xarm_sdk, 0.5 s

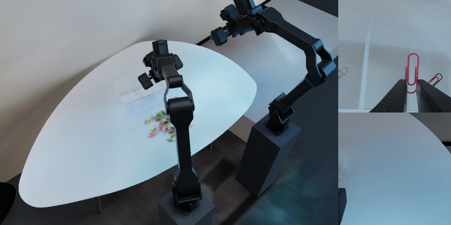R 357 -249 263, 75 1 -66, 0 -100 -1, 86. L 477 -29 88, 55 -31 -78, -18 -95 25, 5. Camera -321 611 1077, 48 -42 -77, -66 -75 0
right.set_servo_cartesian([357.0, -249.4, 263.0, -178.8, -48.4, -0.7])
right.set_gripper_position(848)
left.set_servo_cartesian([476.5, -29.1, 88.1, 162.0, -35.1, -0.2])
left.set_gripper_position(51)

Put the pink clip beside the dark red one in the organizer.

right.set_servo_cartesian([357.0, -249.4, 263.1, -178.8, -48.5, -0.7])
right.set_gripper_position(850)
left.set_servo_cartesian([478.7, -30.5, 90.3, 162.0, -35.6, -0.4])
left.set_gripper_position(174)
